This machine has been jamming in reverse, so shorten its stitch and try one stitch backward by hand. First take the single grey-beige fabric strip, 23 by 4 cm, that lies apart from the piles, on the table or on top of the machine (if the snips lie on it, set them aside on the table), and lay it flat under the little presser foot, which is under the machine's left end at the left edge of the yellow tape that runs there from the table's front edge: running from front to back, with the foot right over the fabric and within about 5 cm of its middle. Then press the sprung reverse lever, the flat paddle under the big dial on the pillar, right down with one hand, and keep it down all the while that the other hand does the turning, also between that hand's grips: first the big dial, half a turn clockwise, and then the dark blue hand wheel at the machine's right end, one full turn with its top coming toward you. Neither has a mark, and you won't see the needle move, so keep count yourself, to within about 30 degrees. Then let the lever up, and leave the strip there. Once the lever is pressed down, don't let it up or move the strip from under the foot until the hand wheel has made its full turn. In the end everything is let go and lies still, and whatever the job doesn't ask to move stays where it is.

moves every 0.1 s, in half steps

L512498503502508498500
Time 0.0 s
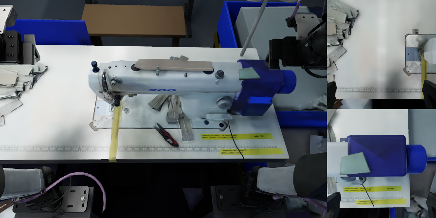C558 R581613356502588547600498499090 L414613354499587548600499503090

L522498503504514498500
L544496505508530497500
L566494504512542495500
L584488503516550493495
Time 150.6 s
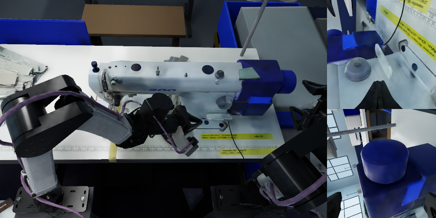C558 R604641351477536590498593463088 L534663338588538527464592486000

R497494480484502501500 L504476504509500489500
R495500482486502501500 L506476506507500488500
R497502486488502501500 L506480504507500492500
R501498490492502499500 L504488502504500494500
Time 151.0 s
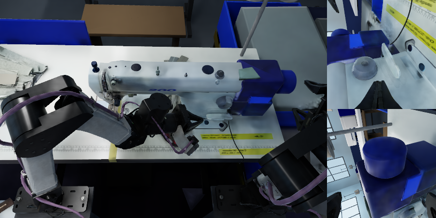C558 R604639349477540589498591459088 L535660338590534528468594488000

R507494492494502498500 L500494502
R508494495494502498500
R506496496494502498500
R504502496494502500500
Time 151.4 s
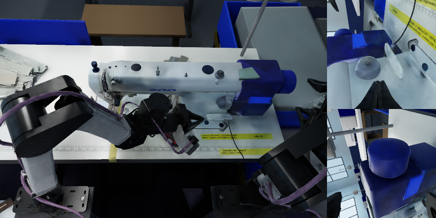C558 R605637348478541589500591458088 L535660338590532528470595489000

R502508496494502502500
R502508496494502502500
R502506498
R502506498
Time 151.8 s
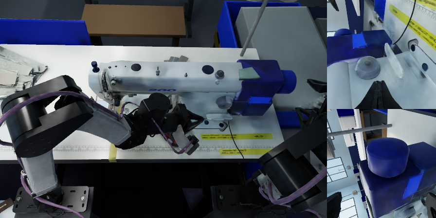C558 R604637348478542588500590457088 L535660338590532528470595489000

R502506498
R502506500
hold
hold
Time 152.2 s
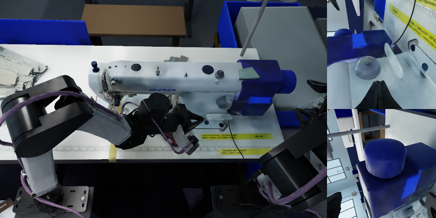C558 R605638348478543588500590456088 L535660338590532528470595489000

hold
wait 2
L500502500500500502540
L500502500500500502540
L500502500498500502540
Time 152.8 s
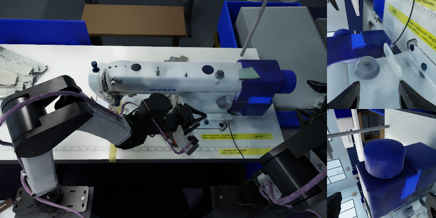C558 R605638348478543588499590456088 L535660338590533528469594489044

L500500500500500500540
L502498500500500500540
L502496500500500498522
L502496500500500498506
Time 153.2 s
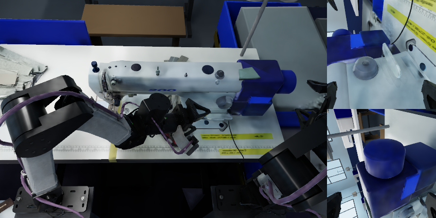C558 R605638348478543588499590455088 L535660338590533528468594489089

hold
hold
hold
hold
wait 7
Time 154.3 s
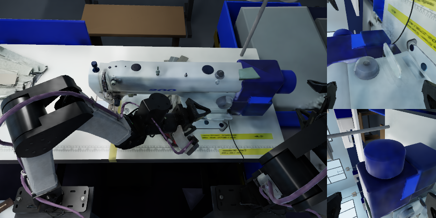C558 R605638348479543588499590456088 L535660338590533528469594489089

hold
hold
hold
hold
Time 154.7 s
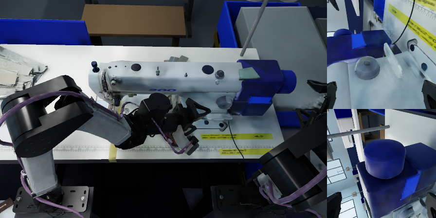C558 R605638348479543588499590456088 L535660338590533528469595489089

hold
hold
hold
hold
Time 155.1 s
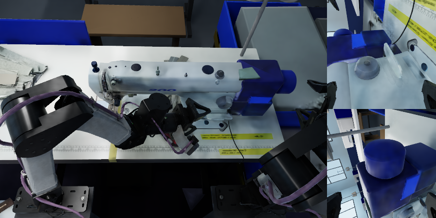C558 R605638348479543588499590456088 L535660338590533528469595489089

hold
hold
hold
hold
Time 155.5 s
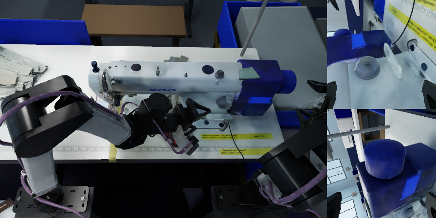C558 R605638348479543588499590456088 L535660338590533528469595489089

done
